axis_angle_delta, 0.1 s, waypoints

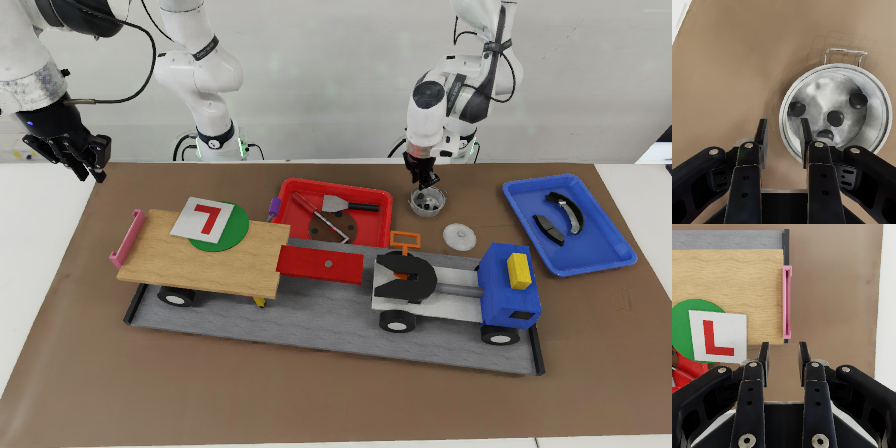R 540 -478 387, 0 -1 -100, -15 -99 1, 28. L 279 222 62, -11 15 -98, 88 48 -2, 28. Camera 1029 -78 907, -58 5 -81, 4 100 3

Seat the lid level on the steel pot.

right position: 0.0 0.0 0.0; gripper: 2.8
left position: 2.1 1.6 3.8; rotation: 0.04 -0.99 -0.09 1.4; gripper: 3.8
